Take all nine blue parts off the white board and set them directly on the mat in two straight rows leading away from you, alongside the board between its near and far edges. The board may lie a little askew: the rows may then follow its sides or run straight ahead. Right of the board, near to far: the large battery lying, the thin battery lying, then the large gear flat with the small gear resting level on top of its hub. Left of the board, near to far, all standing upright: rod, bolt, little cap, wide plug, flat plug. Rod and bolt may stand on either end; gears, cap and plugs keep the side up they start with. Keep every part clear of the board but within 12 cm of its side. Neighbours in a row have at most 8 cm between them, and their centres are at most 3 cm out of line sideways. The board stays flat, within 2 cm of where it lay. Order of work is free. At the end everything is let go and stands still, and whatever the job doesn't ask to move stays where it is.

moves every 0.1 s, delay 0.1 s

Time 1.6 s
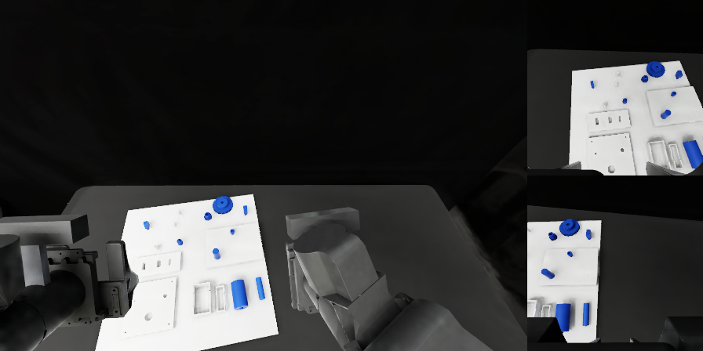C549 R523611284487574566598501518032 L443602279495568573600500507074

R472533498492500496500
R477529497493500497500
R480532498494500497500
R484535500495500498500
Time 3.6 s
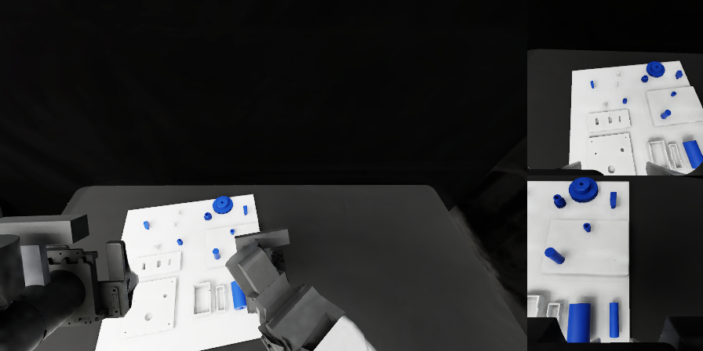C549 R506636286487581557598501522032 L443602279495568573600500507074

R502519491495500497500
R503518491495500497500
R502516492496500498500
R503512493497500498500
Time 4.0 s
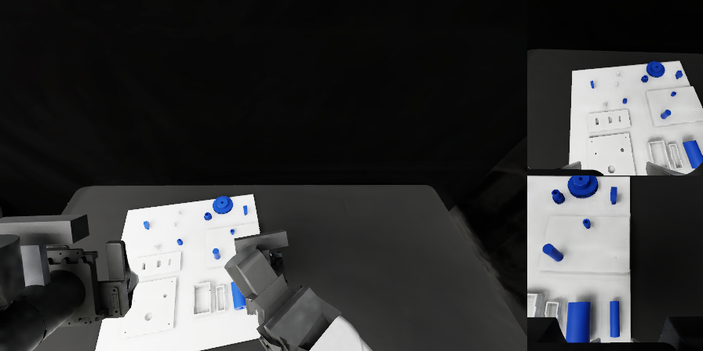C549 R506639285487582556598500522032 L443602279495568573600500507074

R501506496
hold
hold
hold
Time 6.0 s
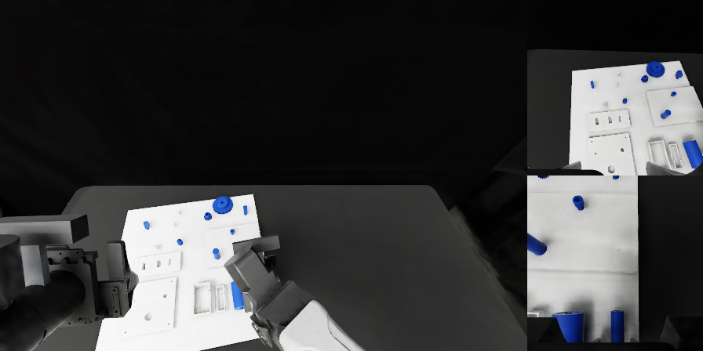C549 R504652288488584553597500523032 L443601279495568573600500507074

R500501506
R501501505
R502501505
R502501504
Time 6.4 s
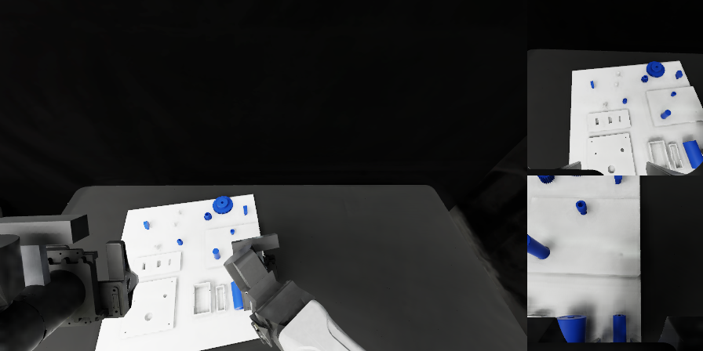C549 R503652289487583554597500523032 L443601279495568573600500507074

R502501503500500500468
R501500501500500500468
R501500500500500500482
R500500500500500500489
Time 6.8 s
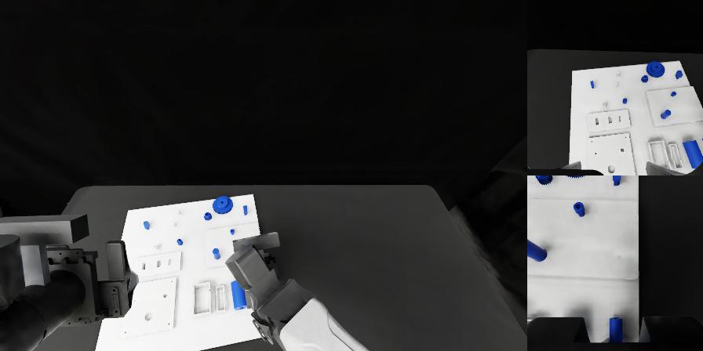C549 R504652290487583554597500523012 L443601279495568573600500507074

R500500500500500500489
R500500500500500500489
R500489500
R500478500
R504459504
R508443508
R509451506
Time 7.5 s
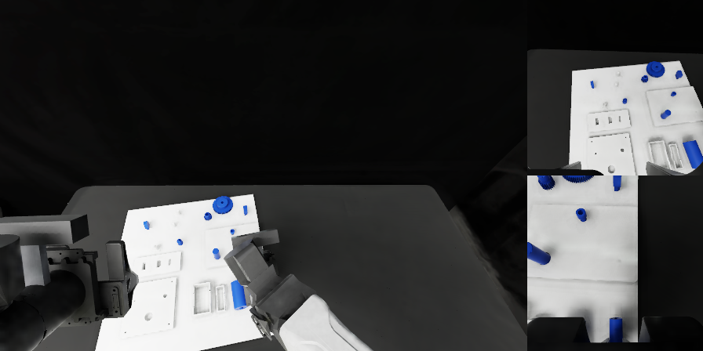C549 R503646292487583554597500523012 L443601279495568573600500507074

R508464500
R507481492
R504490489497499499490
R502490491
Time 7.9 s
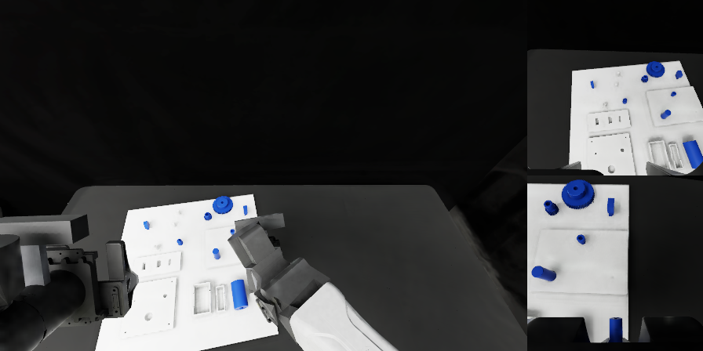C549 R505640294487583555597500522012 L443601279495568573600500507074

R501489493
R500488496
R499488499
R498490501
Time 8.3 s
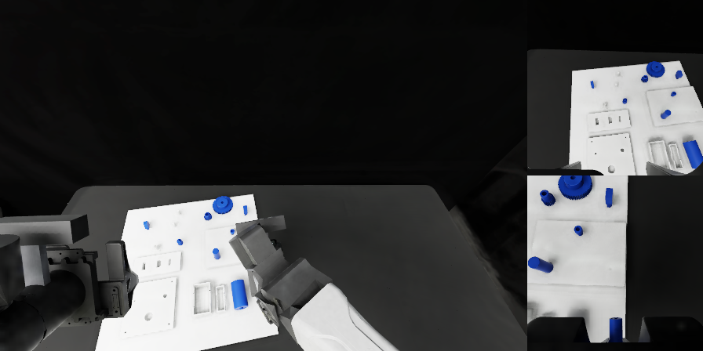C549 R506639292488584552597499523012 L443601279495568573600500507074

R498494502
hold
R500502500
R500503500
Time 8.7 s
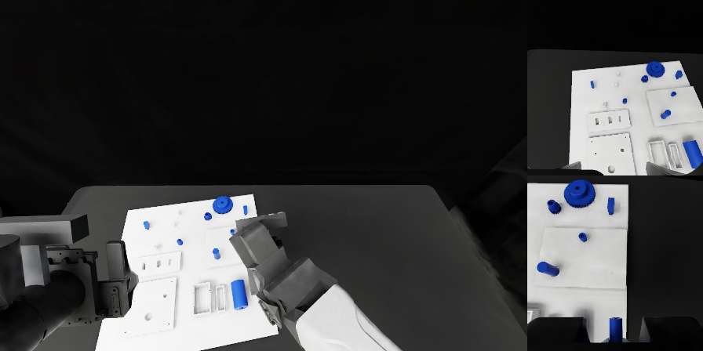C549 R506637292487583554597501523012 L443601279495568573600500507074

R500503500
R500503500
R500502500
R500502500
R500503500
R500502500
R500503500
R510502511
R520502522500501499490
R524502527
R529504534500502499490
R528509533500501499490
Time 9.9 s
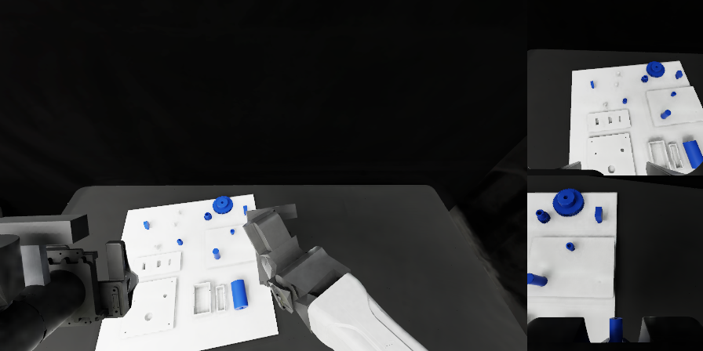C549 R511635298488583555598501520012 L443601279495568573600500507074

R527512533499500499490
R522524529
R517533526500499499490
R510533518
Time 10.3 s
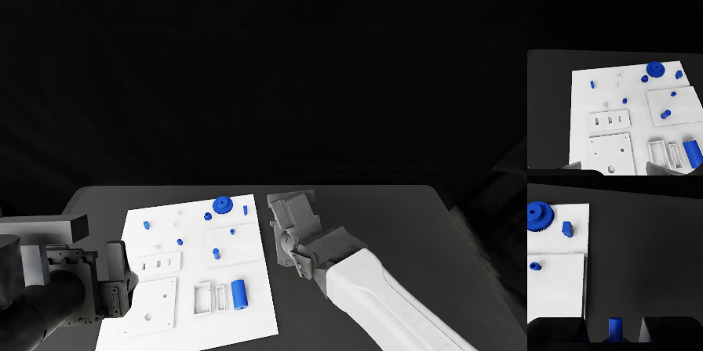C549 R521638308490583555599500517012 L443601279495568573600500507074

R503535511
R501537505
R501535503
R501534501
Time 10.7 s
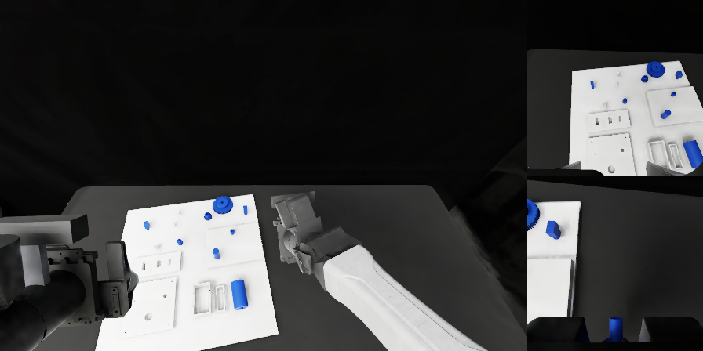C549 R522646311490583555598500518012 L443601279495568573600500507074

R502528501
R502523502
R502518502
R502516501
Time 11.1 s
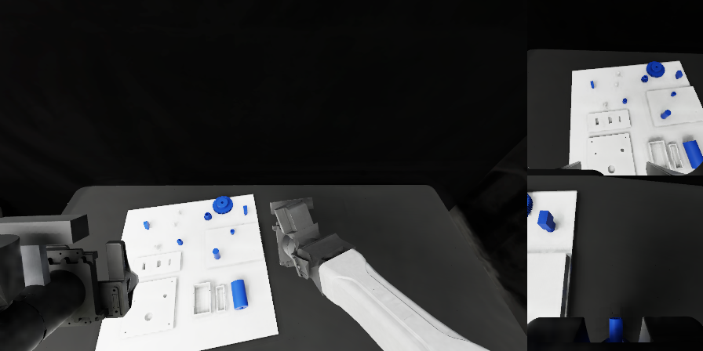C549 R522650311489582556598500518012 L443601279495568573600500507074

R503516499
R504517498
R504515497497500499519
R503510498498500499519
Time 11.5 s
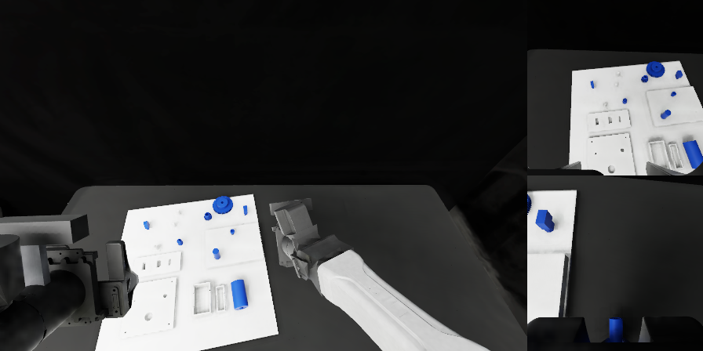C549 R522652312489583555598500518012 L443601279495568573600500507074

R501502500499500500518
hold
hold
hold
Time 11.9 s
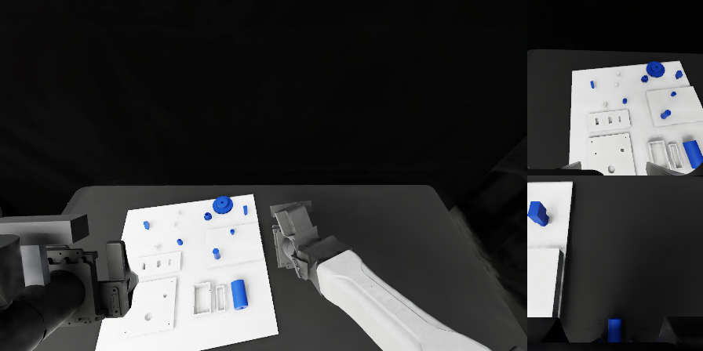C549 R522654311490583555598500519030 L443601279495568573600500507074

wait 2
R499488500
R499476499
R496455496
R494437494
R485438484502499501520
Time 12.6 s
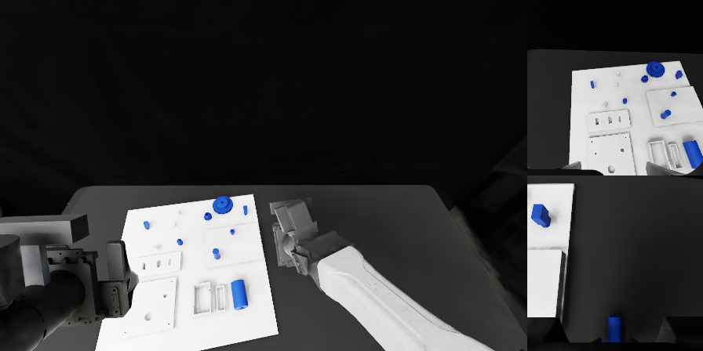C549 R522650311490584553598500519030 L443601279495568573600500507074

R479443473503499501520
R473453465502498501510
R470466462
R472476462501500500500
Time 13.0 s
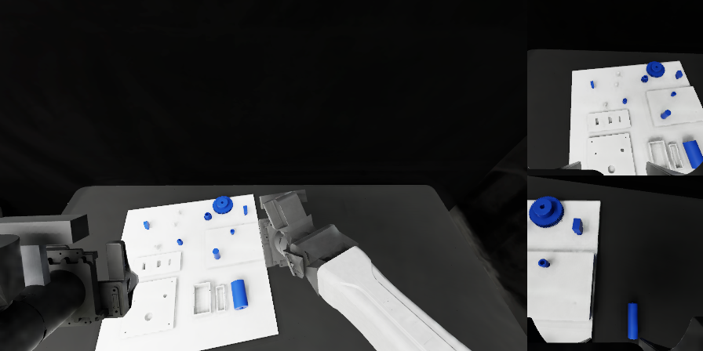C549 R513637304487584553597501523049 L443601279495568573600500507074

R474481463
R476485462
R476489462502503500500
R479490466502503500500
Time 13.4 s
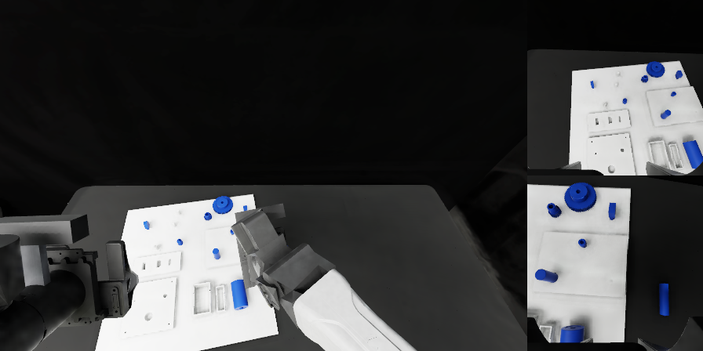C549 R504636295486584552597500526049 L443601279495568573600500507074

R486488475503503500500
R490489481503503501500
R493490484503504501500
R494491485503504501500
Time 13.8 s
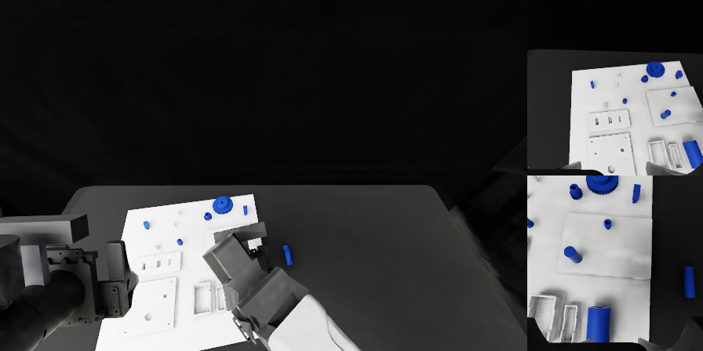C549 R498638286487585551596499527049 L443601279495568573600500507074

R494490488504503501500
R493490488504502502500
R494489490504502502500
R494488493505502503500
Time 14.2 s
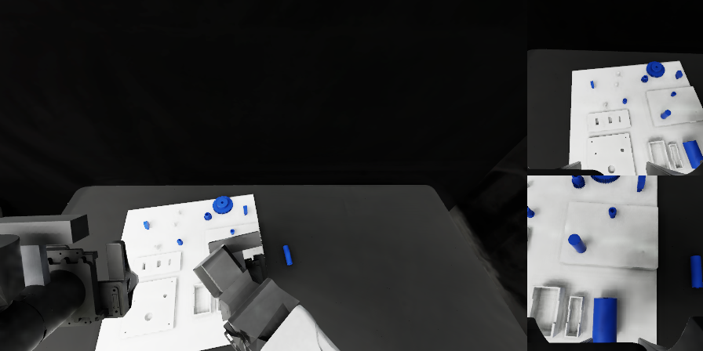C549 R496641282488586550597498526049 L443601279495568573600500507074

R493486495505502503500
R493486495505502503500
R493485496505502503500
R495485497505502503500
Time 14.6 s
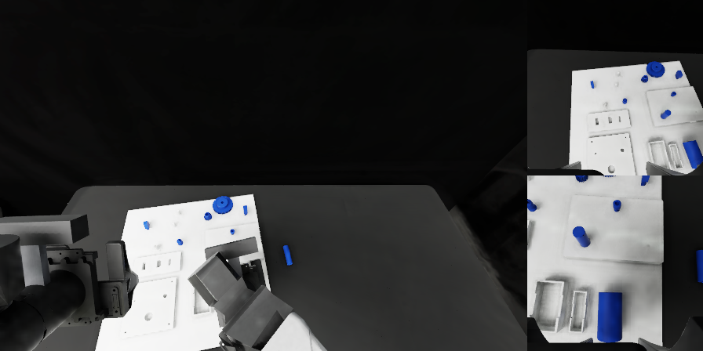C549 R494642280488586550597498526049 L443601279495568573600500507074

R497485499505502503500
R498486500505502503500
R498485500505502503500
R498484500505502503500
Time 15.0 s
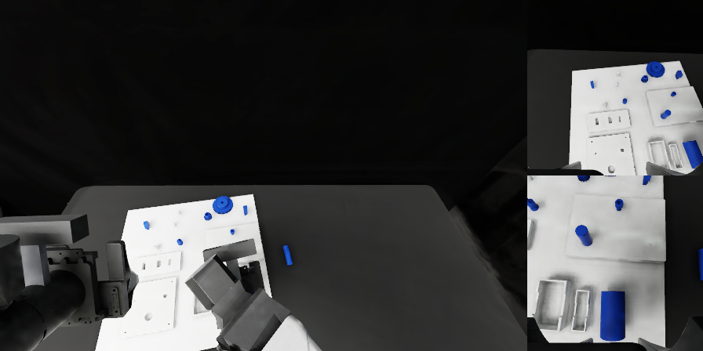C549 R494642280489585551597498525049 L443601279495568573600500507074

R498484500504501503500
R498487501503501502500
R499494501
hold
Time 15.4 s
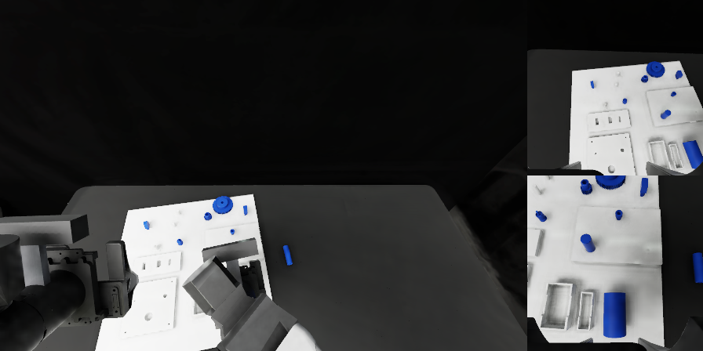C549 R494638280487583554597500524049 L443601279495568573600500507074

R500503500
R500503499
R500503499
R500503500
R500503500
R500502500
R500502500
R500502500
R500502500
R497515508
R495527515
R494528517
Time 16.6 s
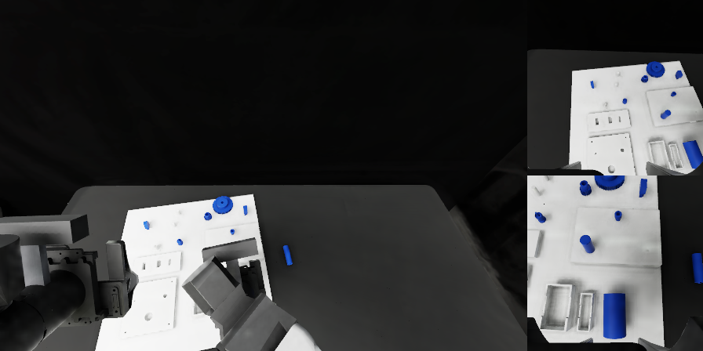C549 R493639280488583554597499524049 L443601279495568573600500507074

R494526516
R494520517502500503500
R494513515503499504500
R495513511502499503500
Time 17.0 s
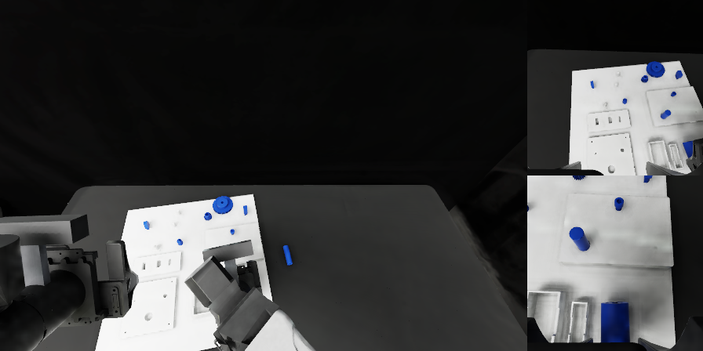C549 R492648284489584553597498523049 L443601279495568573600500507074

R498511507
R500509503
R502508502
R503507501
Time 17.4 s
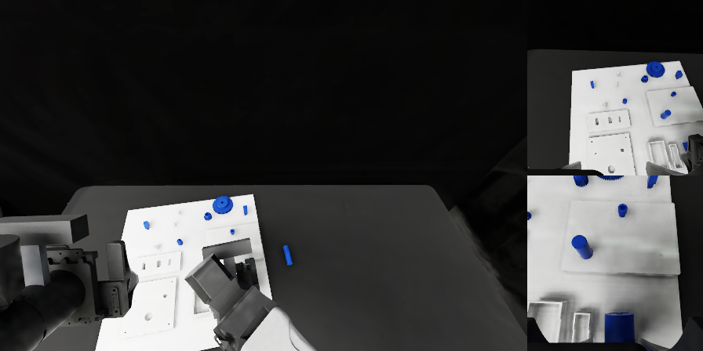C549 R491649286488583555597499523049 L443601279495568573600500507074

R503507501
R503507500
R503507500499499500460
R502505499499499500460
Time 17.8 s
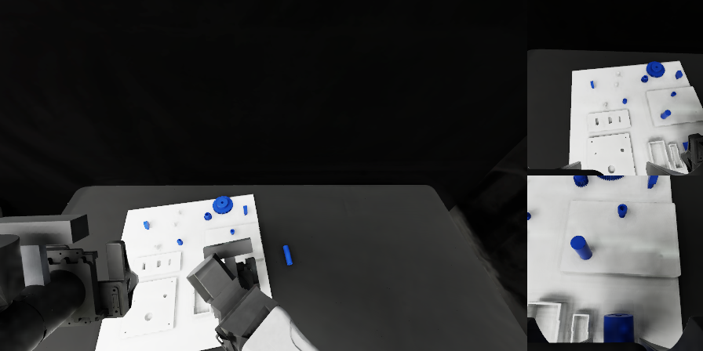C549 R491650286487583554597499523042 L443601279495568573600500507074

R500503499500500500465
R501503499500500500472
R501503499500500500472
R501503499499500500472
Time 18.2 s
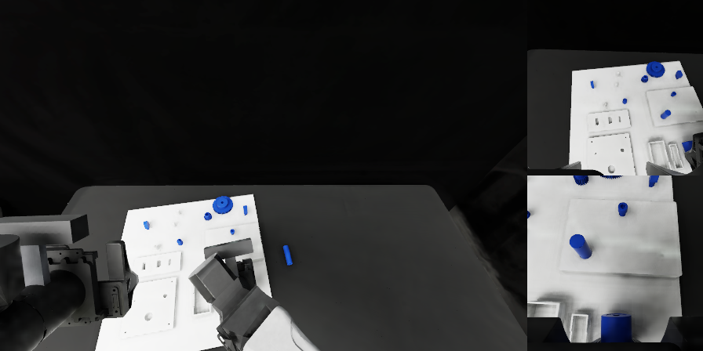C549 R491650286487583554597500524029 L443601279495568573600500507074

R501491499
R501480499
R508461499
R513443500
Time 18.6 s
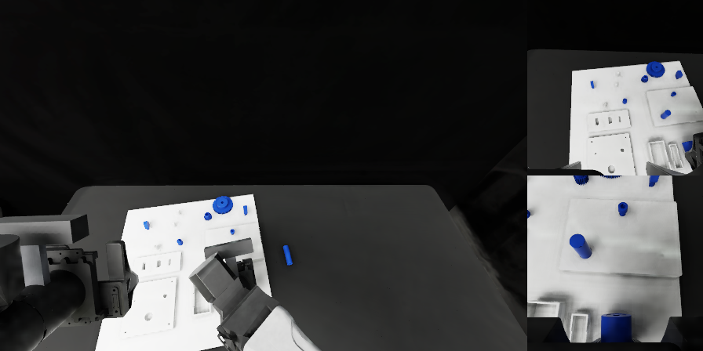C549 R491650286487584553597500524029 L443601279495568573600500507074

R510445502
R505451502503500502490
R501463500504500502490
R500474498503499501490
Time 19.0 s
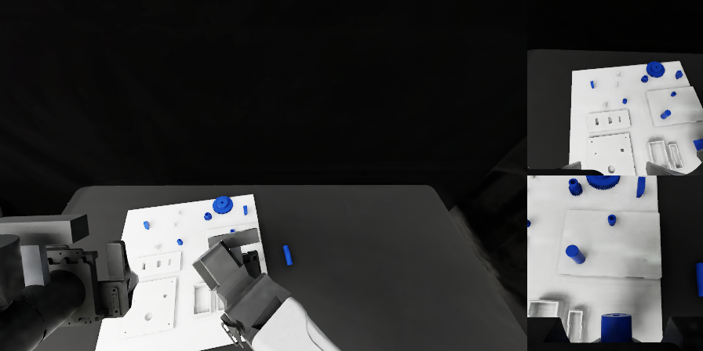C549 R494642287488585552597499523029 L443601279495568573600500507074

R499477498
R499476499503500502490
R498477501503500502490
R497479503504500503490
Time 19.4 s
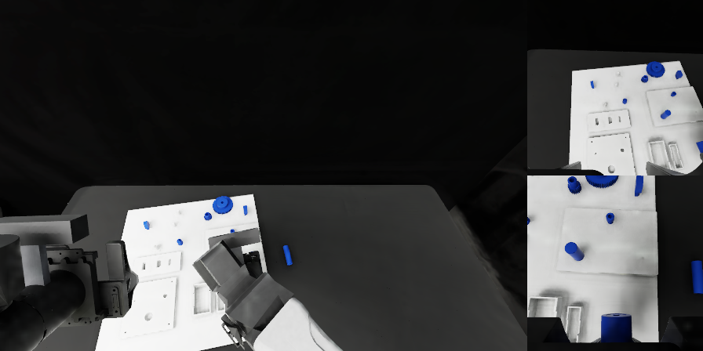C549 R495640286489585552597498524029 L443601279495568573600500507074

R497487503503500502490
R499497501
R500503500
R500505500
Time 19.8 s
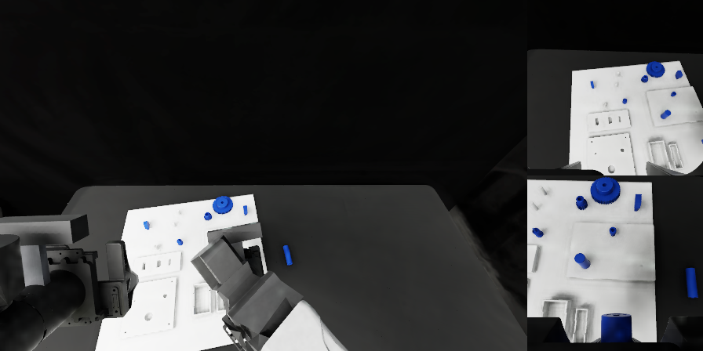C549 R495635286486583554597500524029 L443601279495568573600500507074

R500505500
R500505500
R500505500
R500505500
R500505500
R500505500
R500505500
R515505501
R530504503499502500490
R533504501
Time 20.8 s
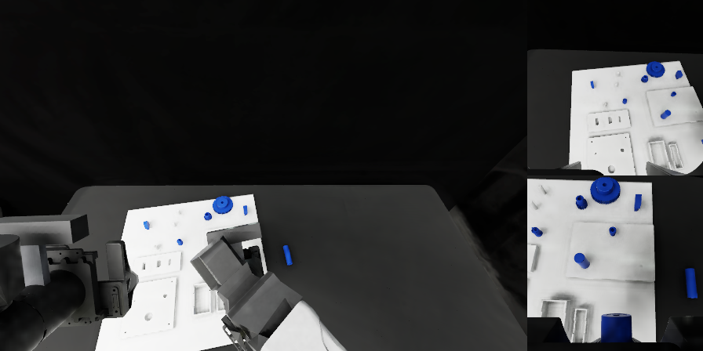C549 R496636286487583554597499524029 L443601279495568573600500507074

R541495504
R539486506503502504490
R537483505504501505490
R537490505504501505490
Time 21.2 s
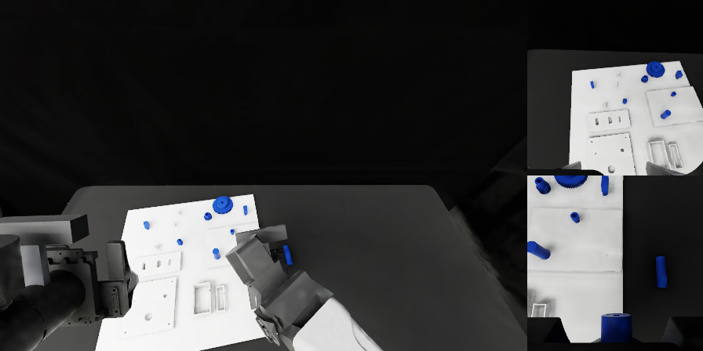C549 R510639287492585552598496520029 L443601279495568573600500507074

R538498505503500504490
R535504504502500503490
R527514504502499503490
R518521504503499504490
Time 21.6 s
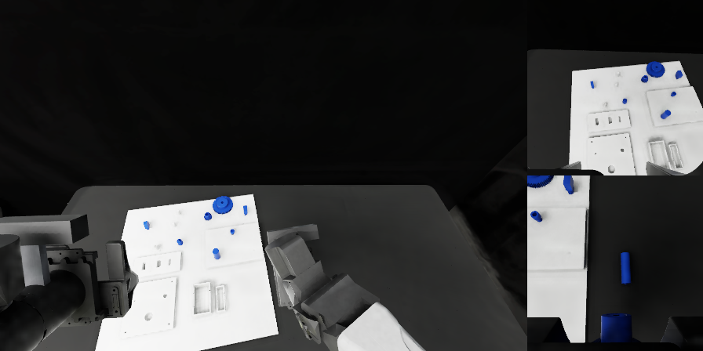C549 R524642288495585552599496516029 L443601279495568573600500507074

R508522503503498505490
R501519504503498505490
R496512507504498505490
R495511507504499505490
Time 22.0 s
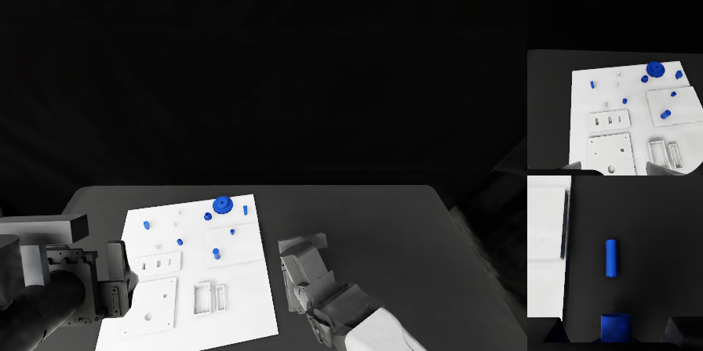C549 R527649288493585553598497517029 L443601279495568573600500507074

R498513504502499503490
R499514500
R500510500
R500507499
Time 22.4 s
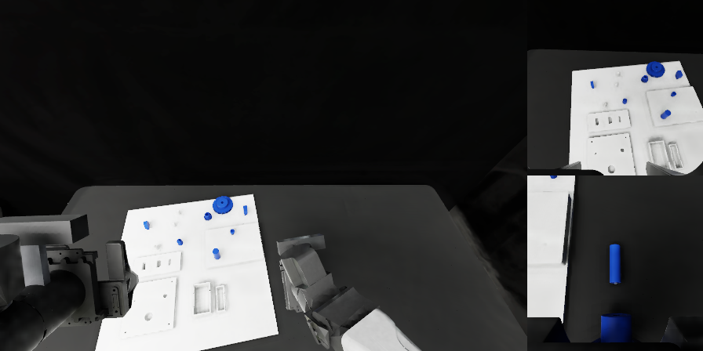C549 R526651289492583555598498518029 L443601279495568573600500507074

R500505499
R501505498
R501505497499500502520
R501505497499500502520
